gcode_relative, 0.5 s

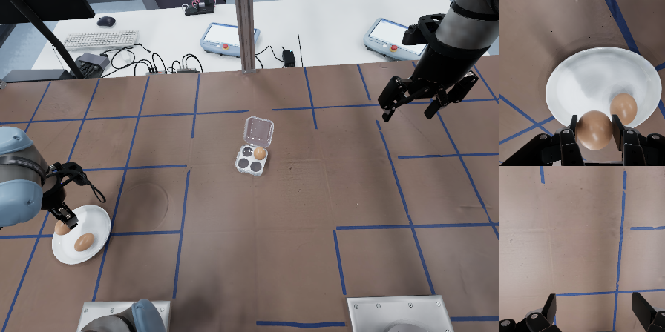R 512 -352 291, -14 -5 -99, -1 -100 6, 87. L 343 559 87, -33 24 -91, -55 -84 -2, 42. Camera 222 -14 694, 42 4 -91, -2 -100 -5

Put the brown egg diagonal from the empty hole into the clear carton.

T1 G91 G1 X0.0 Y0.0 Z0.0 A0.0 B0.0 C0.0 S87.5
T2 G91 G1 X3.2 Y-1.2 Z-1.6 A0.2 B-0.2 C0.1 S32.4
